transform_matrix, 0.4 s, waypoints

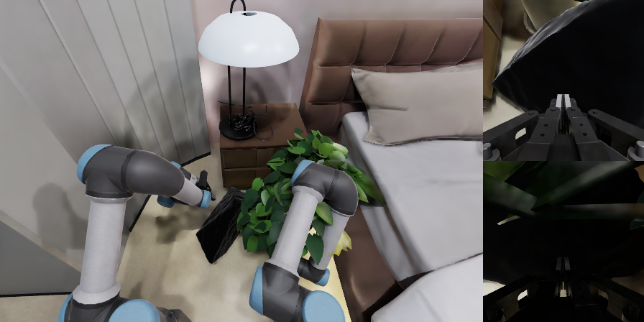R 457 -92 63, 47 74 -47, 81 -58 -9, 1. L 580 94 168, -2 -59 -81, -100 4 -1, 1. Camera -105 -23 1187, 68 -3 -73, -4 -100 0
right matrix: 0.343 0.811 0.474 0.457 0.339 -0.578 0.742 -0.092 0.876 -0.094 -0.473 0.063; gripper: 0.001
left matrix: -0.035 -0.999 -0.018 0.580 -0.806 0.038 -0.590 0.094 0.590 -0.006 -0.807 0.168; gripper: 0.001

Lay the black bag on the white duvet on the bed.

right matrix: 0.342 0.812 0.473 0.462 0.341 -0.577 0.743 -0.085 0.876 -0.092 -0.474 0.067; gripper: 0.000
left matrix: -0.034 -0.999 -0.019 0.572 -0.806 0.038 -0.590 0.083 0.591 -0.004 -0.807 0.149; gripper: 0.000
